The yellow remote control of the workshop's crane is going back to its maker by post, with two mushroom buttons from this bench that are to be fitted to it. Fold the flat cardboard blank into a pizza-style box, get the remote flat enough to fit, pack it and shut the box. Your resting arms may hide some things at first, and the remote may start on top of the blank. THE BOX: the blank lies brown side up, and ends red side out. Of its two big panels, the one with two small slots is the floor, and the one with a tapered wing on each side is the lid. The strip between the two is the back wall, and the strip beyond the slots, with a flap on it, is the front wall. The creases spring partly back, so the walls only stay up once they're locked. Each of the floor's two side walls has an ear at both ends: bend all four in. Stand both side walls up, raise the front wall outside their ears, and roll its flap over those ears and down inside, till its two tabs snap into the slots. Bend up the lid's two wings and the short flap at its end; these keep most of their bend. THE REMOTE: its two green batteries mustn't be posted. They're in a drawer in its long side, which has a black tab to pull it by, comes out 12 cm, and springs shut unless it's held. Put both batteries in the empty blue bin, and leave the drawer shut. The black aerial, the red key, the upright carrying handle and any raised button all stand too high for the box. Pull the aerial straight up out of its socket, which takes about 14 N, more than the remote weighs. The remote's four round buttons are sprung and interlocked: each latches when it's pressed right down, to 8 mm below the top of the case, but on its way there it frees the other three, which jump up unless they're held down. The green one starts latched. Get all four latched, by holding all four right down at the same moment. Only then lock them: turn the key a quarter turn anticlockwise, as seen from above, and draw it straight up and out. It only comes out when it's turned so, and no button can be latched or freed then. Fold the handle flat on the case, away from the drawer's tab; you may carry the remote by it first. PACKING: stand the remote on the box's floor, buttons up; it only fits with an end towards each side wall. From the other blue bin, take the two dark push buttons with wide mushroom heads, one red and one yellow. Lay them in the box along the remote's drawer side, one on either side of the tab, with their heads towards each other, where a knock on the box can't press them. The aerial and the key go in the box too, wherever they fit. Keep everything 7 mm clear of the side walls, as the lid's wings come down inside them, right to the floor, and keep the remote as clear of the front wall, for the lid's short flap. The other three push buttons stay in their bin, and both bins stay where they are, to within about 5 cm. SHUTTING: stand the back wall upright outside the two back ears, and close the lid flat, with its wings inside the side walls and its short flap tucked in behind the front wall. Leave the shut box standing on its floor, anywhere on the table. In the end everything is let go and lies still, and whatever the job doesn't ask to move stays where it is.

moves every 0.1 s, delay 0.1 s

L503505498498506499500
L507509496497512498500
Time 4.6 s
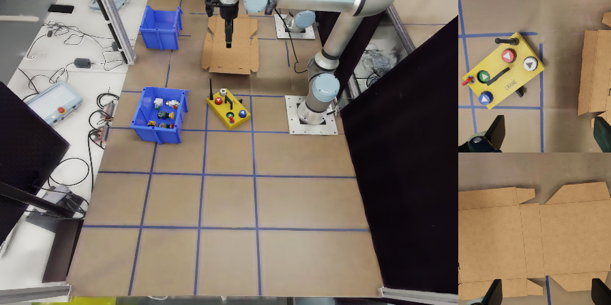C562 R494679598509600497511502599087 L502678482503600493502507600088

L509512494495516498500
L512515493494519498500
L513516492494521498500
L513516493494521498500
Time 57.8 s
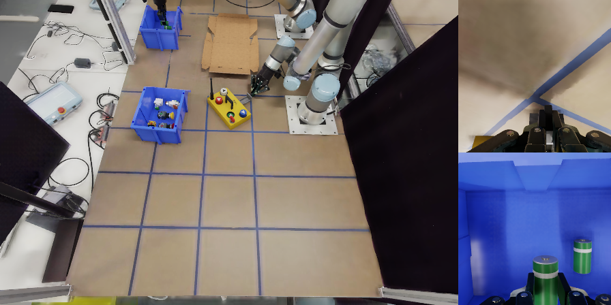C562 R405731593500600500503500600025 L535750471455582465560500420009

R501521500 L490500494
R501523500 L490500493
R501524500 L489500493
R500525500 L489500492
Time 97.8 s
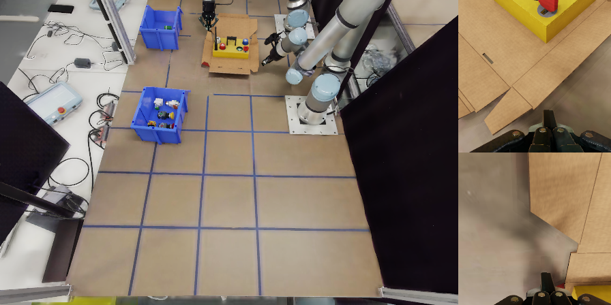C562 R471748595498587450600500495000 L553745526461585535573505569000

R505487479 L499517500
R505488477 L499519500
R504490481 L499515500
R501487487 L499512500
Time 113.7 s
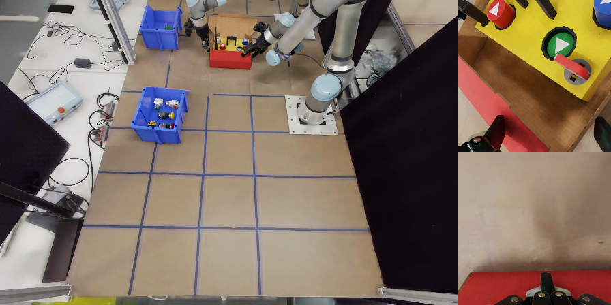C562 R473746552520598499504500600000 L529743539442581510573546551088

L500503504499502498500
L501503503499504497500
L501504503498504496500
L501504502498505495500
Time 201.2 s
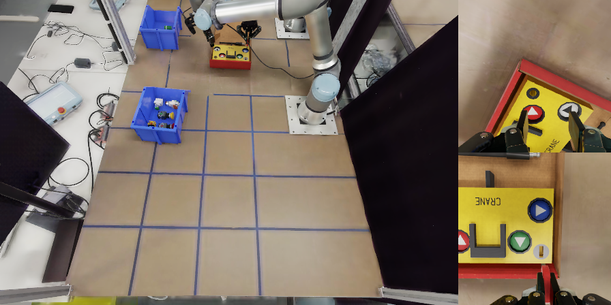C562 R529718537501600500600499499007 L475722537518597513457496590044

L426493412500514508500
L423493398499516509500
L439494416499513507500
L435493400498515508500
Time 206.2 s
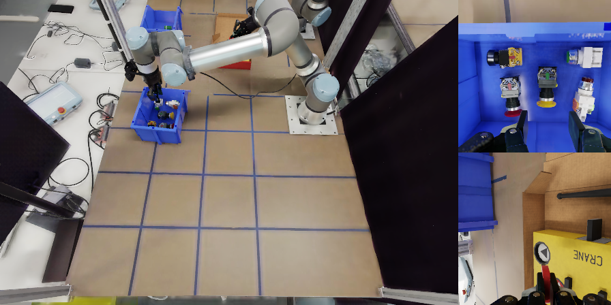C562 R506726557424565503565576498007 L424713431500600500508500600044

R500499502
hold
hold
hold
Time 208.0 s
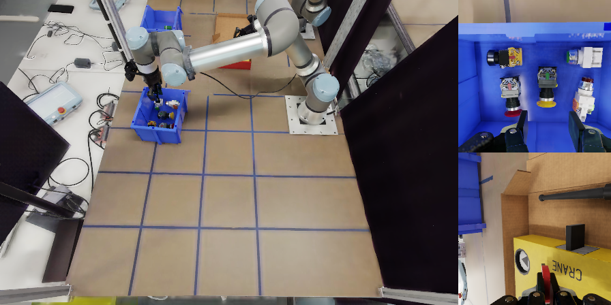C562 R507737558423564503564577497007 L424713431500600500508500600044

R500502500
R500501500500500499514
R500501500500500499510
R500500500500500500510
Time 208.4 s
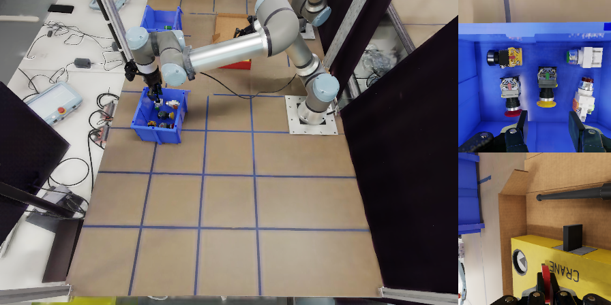C562 R507738558423564503564577498007 L424713431500600500508500600044

R499499500500500500510
R499499500500500500506
hold
hold
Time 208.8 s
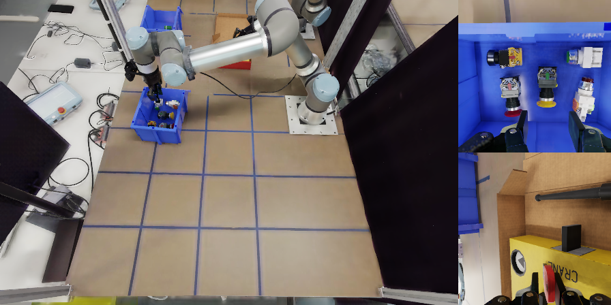C562 R507739558424565503564576498017 L424713431500600500508500600044

hold
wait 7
R516484500
R532469499
R532449499500500500509
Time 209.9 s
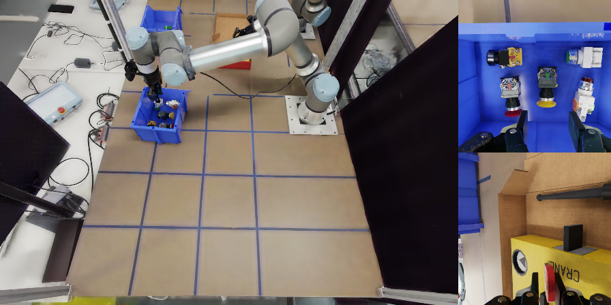C562 R508737558424565503564576498017 L424713431500600500508500600044

R526433499500500500509
R517423500500500500518
R509417500500500500518
R505435500500500500513
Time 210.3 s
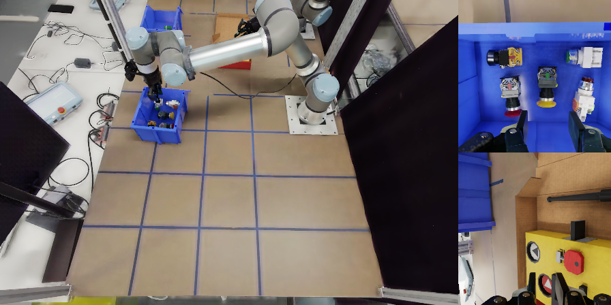C562 R514723558424565503565576498024 L424713431500600500508500600044

R503455500500500500509
R502474501
R501487500
R501493500
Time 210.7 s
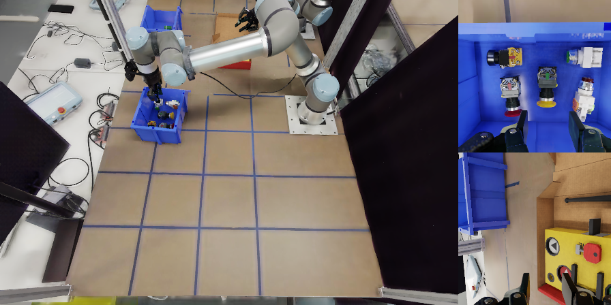C562 R514711558424565503565576498035 L424713431500600500508500600044

R500497500
hold
hold
R500502500
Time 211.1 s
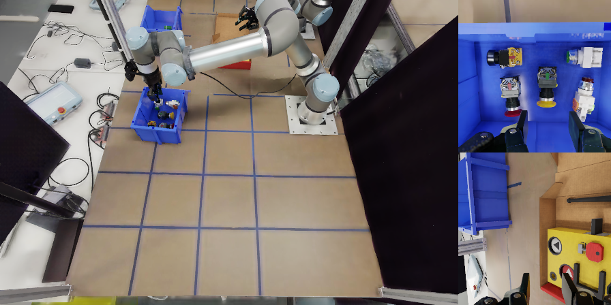C562 R515709558424565503565576498035 L424713431500600500508500600044

R500502500
R500503500
R500503500
R501502500
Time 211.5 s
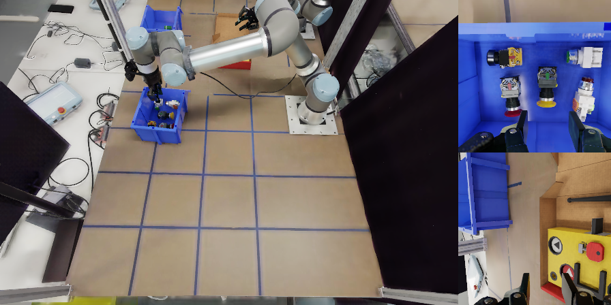C562 R514709558424564503564576498035 L424713431500600500508500600044

hold
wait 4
R498501503
R495504509502500497500
R490510520505500494500
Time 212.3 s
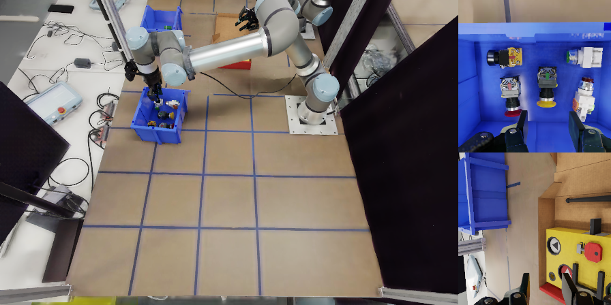C562 R515710558424565503565576498035 L424713431500600500508500600044

R484518534509500489500
R481525550512500483500
R479532564513500478500
R482537578513499473500
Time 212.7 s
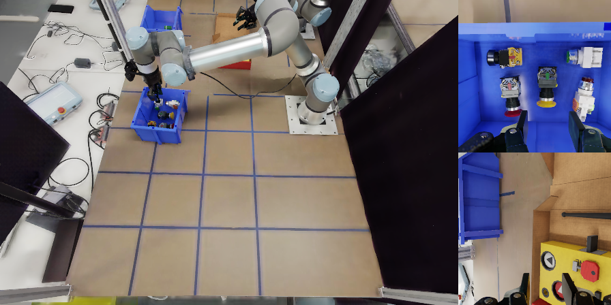C562 R512714565429570508571571503035 L424713431500600500508500600044

R487540589511499468500
R496542597508498465500
R507542602504498462500
R519539603498498461500
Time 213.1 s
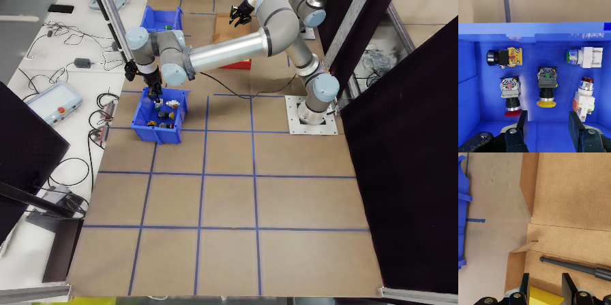C562 R508723585449585516586550510035 L424713431500600500508500600044

R531535599492498461500
R541528592485499463500
R549521581479500467500
R553512569474501471500
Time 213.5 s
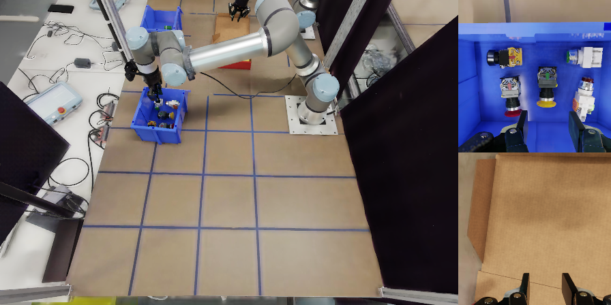C562 R514733610480597512598519510035 L424713431500600500508500600044

R554504557470502477500
R551496545467504483500
R546489534466505489500
R540483525466507494500
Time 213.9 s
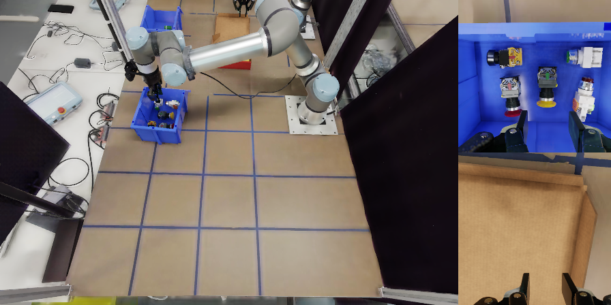C562 R527735625502599489600499507035 L424713431500600500508500600044

R532480518469508499500
R525478513472508502500
R518478509476508504500
R512481507481507505500
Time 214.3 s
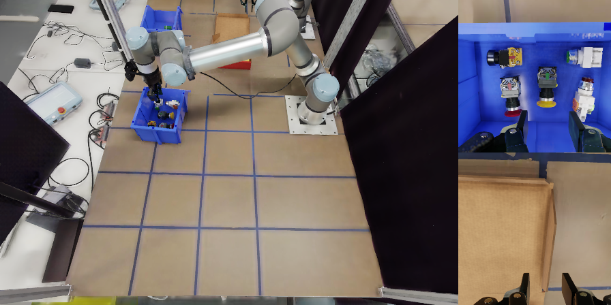C562 R536731630504593463600496502035 L424713431500600500508500600044

R507485505486506504500
R503490504492504503500
R501494503495502502500
R500496502
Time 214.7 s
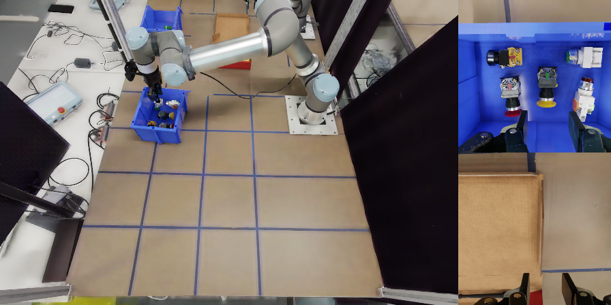C562 R538727631499587451600499497035 L424713431500600500508500600044

R499498502
R499499502
hold
hold
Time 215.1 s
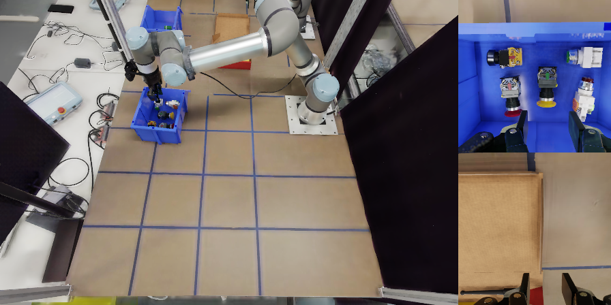C562 R538726631498586450600500497035 L424713431500600500508500600044

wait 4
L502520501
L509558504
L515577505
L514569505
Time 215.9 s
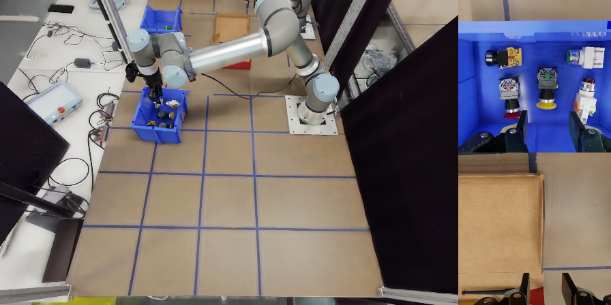C562 R538726632498586450600500496035 L424718431500600500508500600044

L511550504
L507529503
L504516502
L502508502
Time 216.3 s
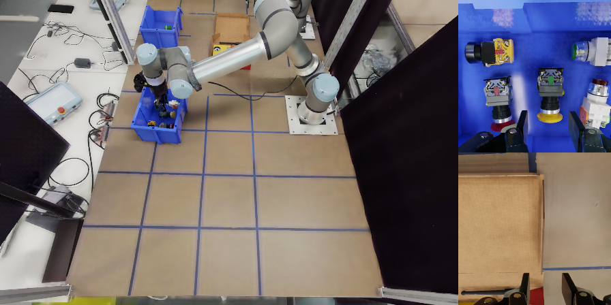C562 R538727632498586450600500497035 L427731432500600500508500600044

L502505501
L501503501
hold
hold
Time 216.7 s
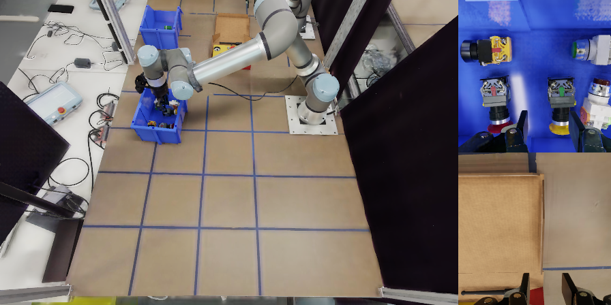C562 R538727632498586450600500497035 L427733433500600500508500600044

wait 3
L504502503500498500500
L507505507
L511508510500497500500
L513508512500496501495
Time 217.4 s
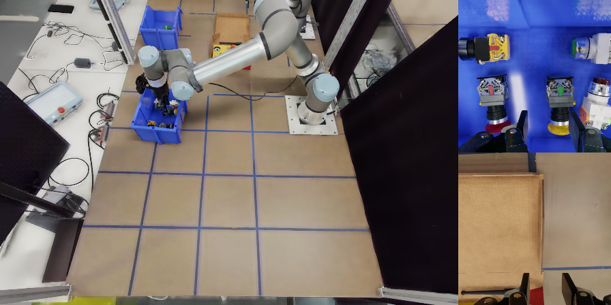C562 R538727632498586450600500497035 L428734434501600500507500600044

L514509513500496501495
L515510514500496501495
L511513511500497501490
L508516508
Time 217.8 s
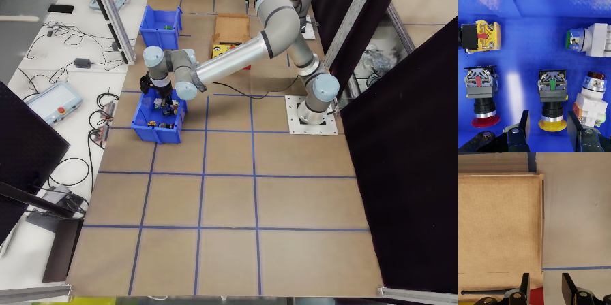C562 R538727632498586450600500497035 L431737436501600500504500600040

L504519504
L502517502
L501517501500500500504
L501517501500500500505
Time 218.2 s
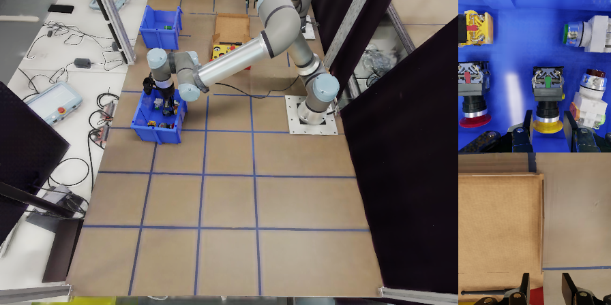C562 R538727632498586450600500497035 L433740438500600500503500600034

L501517500500500500505
L500517500500500500505
L500517500
L500517500
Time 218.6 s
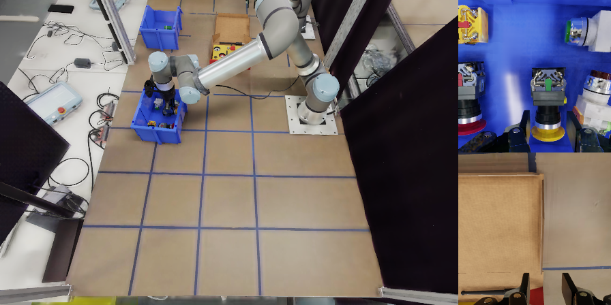C562 R538727632498586450600500497035 L433744438500600500503500600040

L500513500
L500509500
L500506500
L500503500
